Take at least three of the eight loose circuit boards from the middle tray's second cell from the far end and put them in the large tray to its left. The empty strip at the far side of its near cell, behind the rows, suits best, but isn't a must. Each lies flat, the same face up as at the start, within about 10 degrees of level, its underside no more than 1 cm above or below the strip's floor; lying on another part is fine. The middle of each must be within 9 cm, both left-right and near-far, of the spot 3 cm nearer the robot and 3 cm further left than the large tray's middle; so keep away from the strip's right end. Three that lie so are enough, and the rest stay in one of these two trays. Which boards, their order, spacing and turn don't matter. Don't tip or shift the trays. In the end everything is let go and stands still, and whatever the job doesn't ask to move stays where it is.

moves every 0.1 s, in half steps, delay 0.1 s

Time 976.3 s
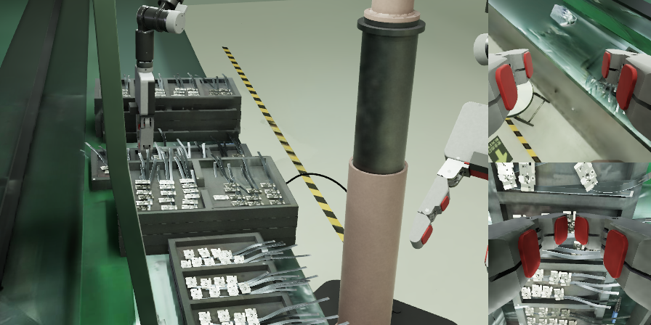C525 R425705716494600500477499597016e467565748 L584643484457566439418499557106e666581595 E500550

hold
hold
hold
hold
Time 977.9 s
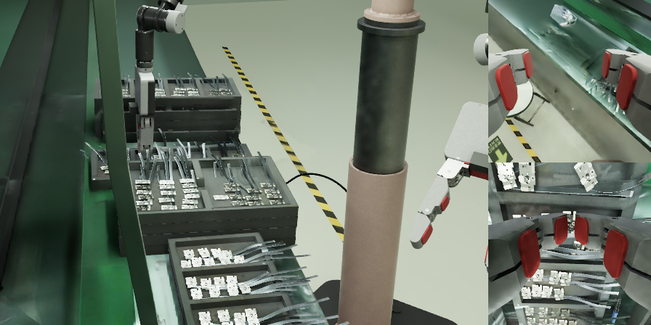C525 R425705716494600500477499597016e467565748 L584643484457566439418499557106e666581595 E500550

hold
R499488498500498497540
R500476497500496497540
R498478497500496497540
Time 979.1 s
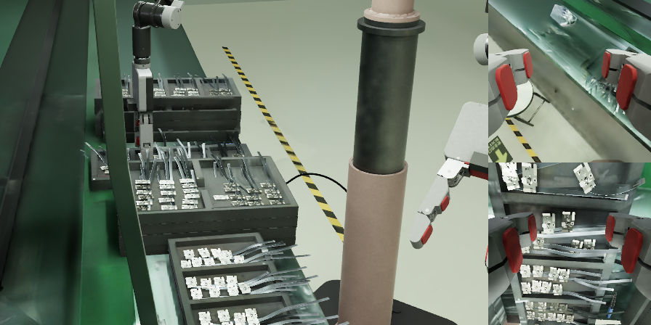C525 R424703716495600500475499597105e465563749 L584643484457566439418499557106e666581595 E500550

R500504500
R500506500
hold
hold
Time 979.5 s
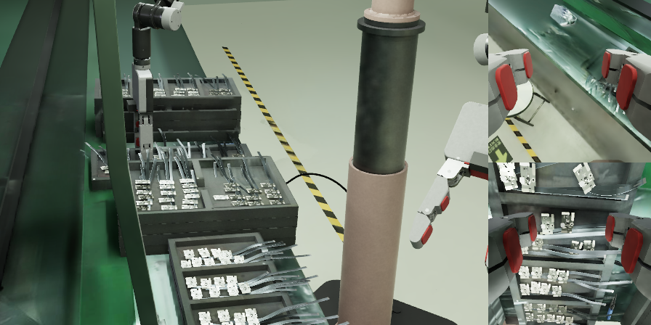C525 R424703717495600500475499597105e465563748 L584643484457566439418499557106e666581595 E500550

hold
hold
hold
hold
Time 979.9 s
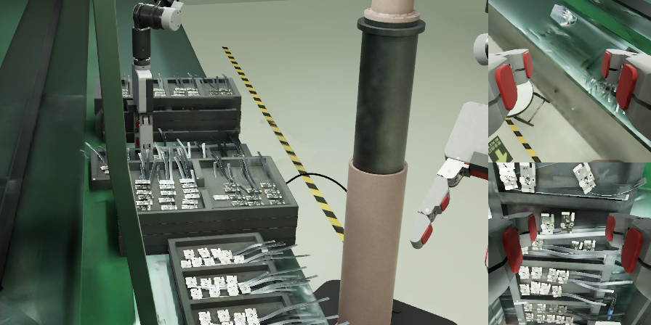C525 R424704716495600500475499597105e465563748 L584643484457566439418499557106e666581595 E500550

hold
hold
hold
hold
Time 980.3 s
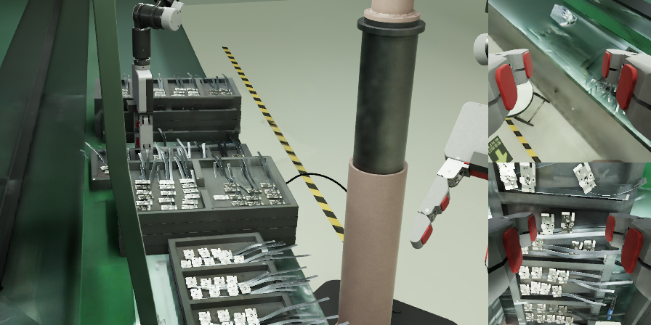C525 R424704716495600500475499597105e465563748 L584643484457566439418499557106e666581595 E500550

hold
hold
hold
hold
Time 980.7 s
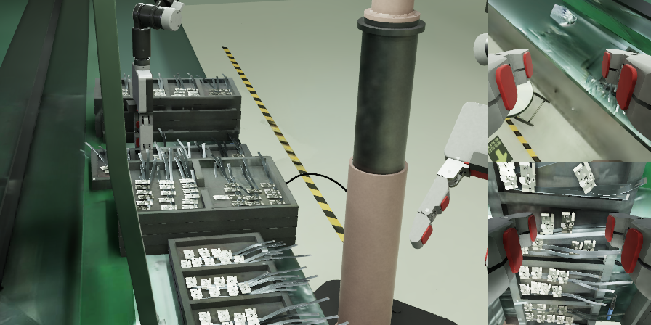C525 R424704716495600500475499597105e465563748 L584643484457566439418499557106e666581595 E500550

hold
hold
hold
hold
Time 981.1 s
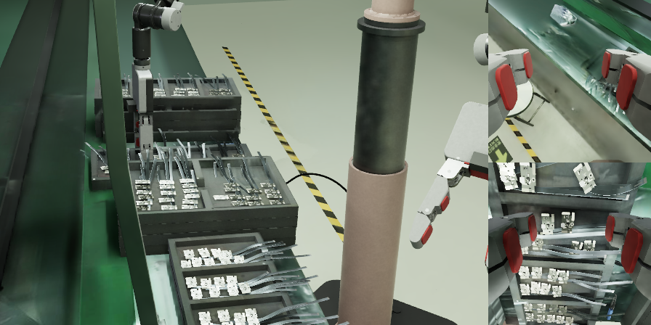C525 R424704716495600500475499597105e465563748 L584643484457566439418499557106e666581595 E500550

hold
hold
hold
hold
